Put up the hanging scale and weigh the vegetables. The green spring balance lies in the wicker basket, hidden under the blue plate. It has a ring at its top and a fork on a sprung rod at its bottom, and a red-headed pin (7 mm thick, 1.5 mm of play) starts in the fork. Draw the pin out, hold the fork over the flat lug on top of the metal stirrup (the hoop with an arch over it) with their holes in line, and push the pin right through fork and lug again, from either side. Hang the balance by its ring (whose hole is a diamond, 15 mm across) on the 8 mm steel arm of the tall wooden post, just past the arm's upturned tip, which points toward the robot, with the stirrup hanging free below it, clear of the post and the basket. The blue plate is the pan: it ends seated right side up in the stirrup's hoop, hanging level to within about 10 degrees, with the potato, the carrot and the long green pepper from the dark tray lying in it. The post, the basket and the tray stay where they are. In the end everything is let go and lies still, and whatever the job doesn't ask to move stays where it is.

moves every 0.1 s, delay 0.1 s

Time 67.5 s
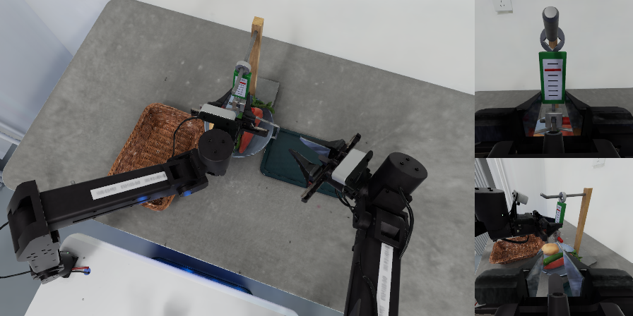C572 R529633300428521566568501573031 L503637334528506596596504472036

L501498497508500497490
L502499498505501498490
L503500499502502499490
L504501500
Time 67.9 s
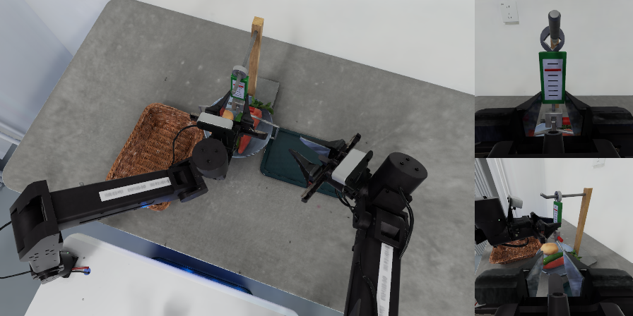C572 R529633300428521566568501573031 L502636334527499596596503473036

L504501499
L504501499
L503501500
L503501500
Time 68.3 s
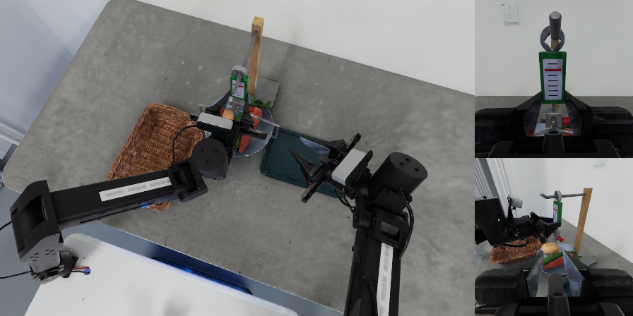C572 R529633300428521566568501573031 L503636334527499596596503473036

L502501500
hold
hold
hold
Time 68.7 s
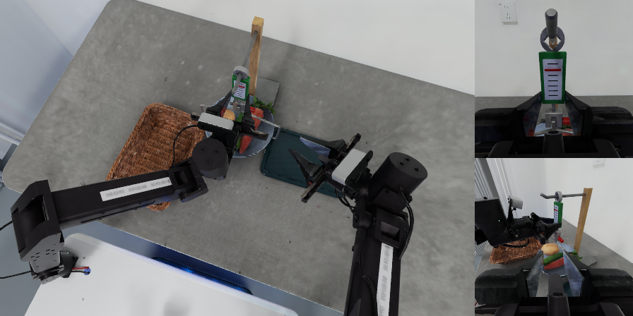C572 R529633300428521566568501573031 L503636334528499596596503472036

hold
hold
hold
hold
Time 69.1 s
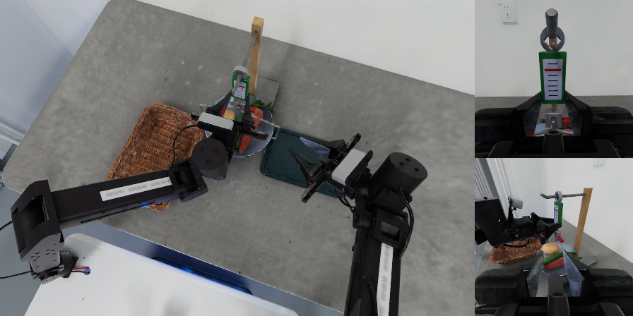C572 R529633300428521566568501573031 L503636334528499596596503472036

hold
hold
hold
hold
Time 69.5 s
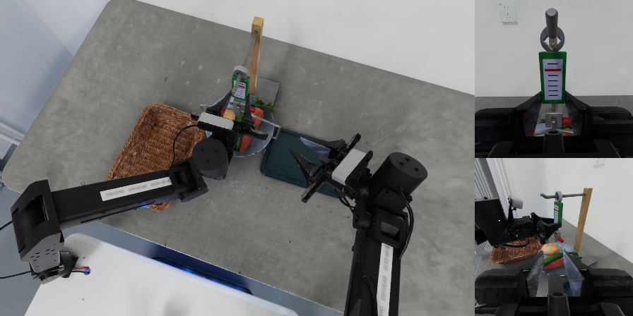C572 R529633300428521566568501573031 L503636334528499596596503472036

hold
hold
hold
hold
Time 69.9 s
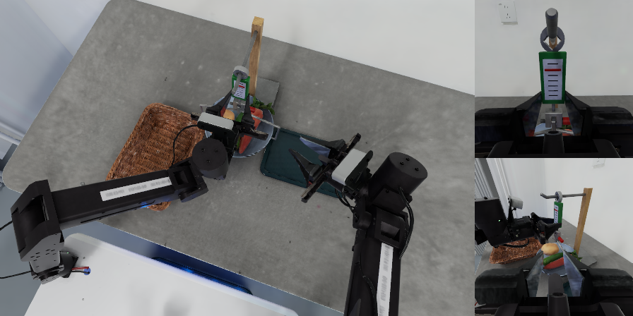C572 R529633300428521566568501573032 L503636334528499596596503472036

hold
hold
hold
hold
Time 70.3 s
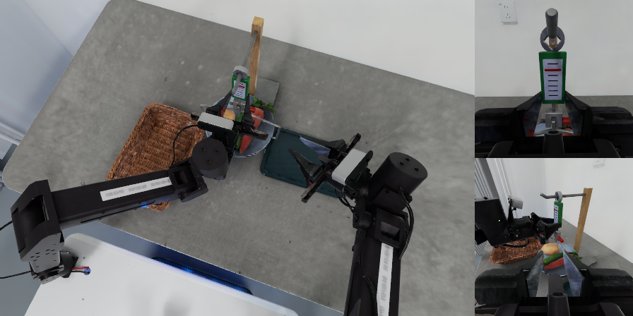C572 R529633300428521566568501573032 L503636334528499596596503472036

hold
hold
hold
hold
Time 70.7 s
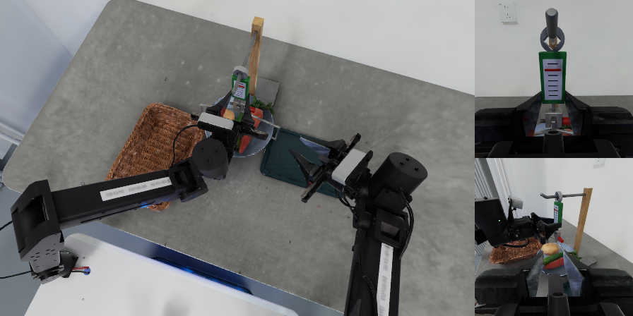C572 R529633300428521566568501573032 L503636334528499596596503472036

hold
hold
hold
hold
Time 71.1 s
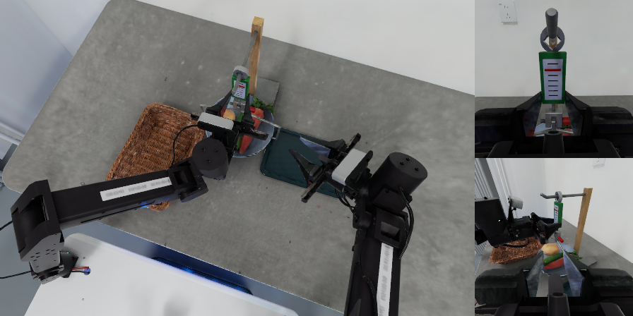C572 R529633300428521566568501573032 L503636334528499596596503472036

hold
hold
hold
hold
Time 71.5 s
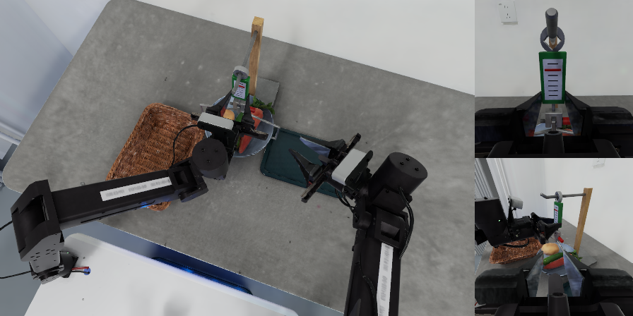C572 R529633300428521566568501573032 L503636334528499596596503472036

hold
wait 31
L500503500
L500505500
L500505500500500500531
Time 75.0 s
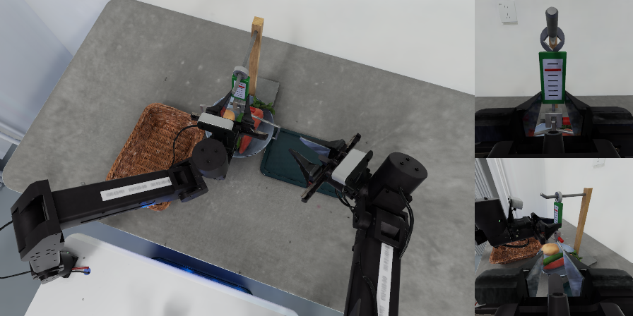C572 R529633300428521566568501573032 L503637334528499596596503472036

L500503500500500501531
L500504500500500501526
L500509500499500504507
L500511500498500505500
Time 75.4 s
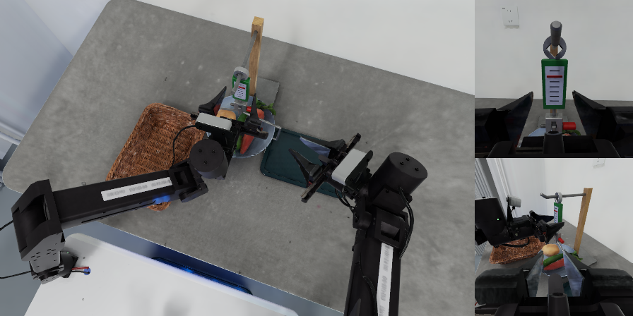C572 R529633300428521566568501573032 L503634333528495596596499472066

L500513500497500505500
L500511500498500504500
L495507485
L490503470
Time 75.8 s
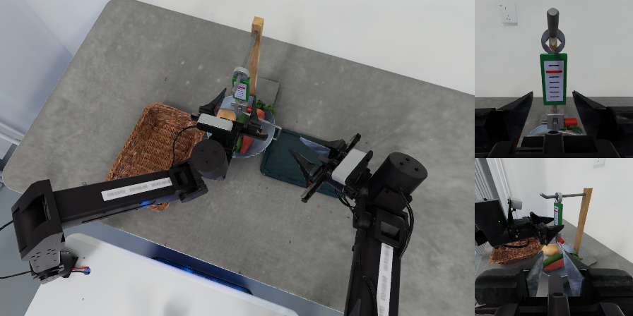C572 R529633300428521566568501573032 L502638332529499596596503471066

L487498454
L483495448
L485497457
L487498468
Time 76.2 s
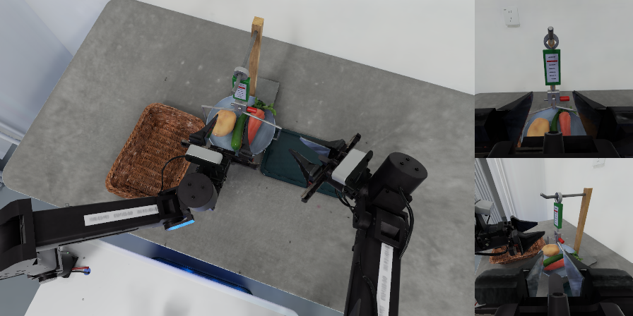C572 R529633300428521566568501573032 L498637313530498595595503470066

L492499485
L496498495
L498499500
hold
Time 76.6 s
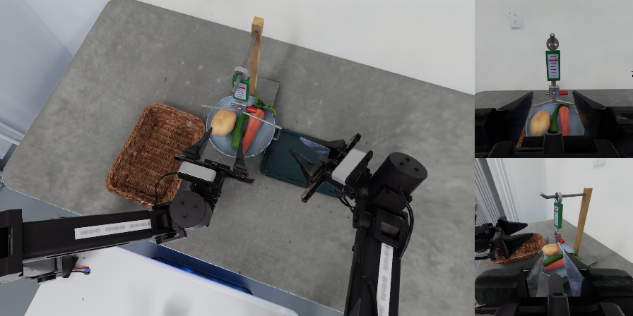C572 R529633300428521566568501573032 L496637310529498596596503471066

hold
hold
hold
hold
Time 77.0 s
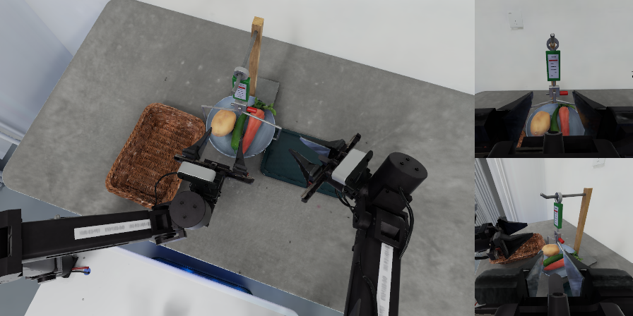C572 R529633300428521566568501573032 L496637310529498596596503471066

hold
hold
hold
hold
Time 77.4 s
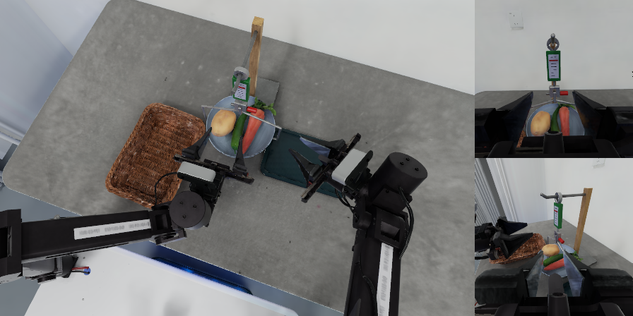C572 R529633300428521566568501573032 L496637310529498596596503471066

hold
hold
hold
hold
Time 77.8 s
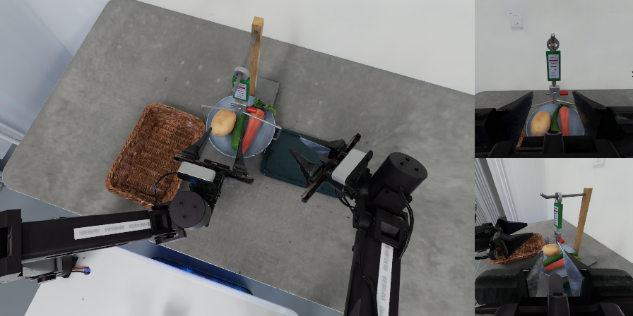C572 R529633300428521566568501573032 L496637310529498596596503471066

done
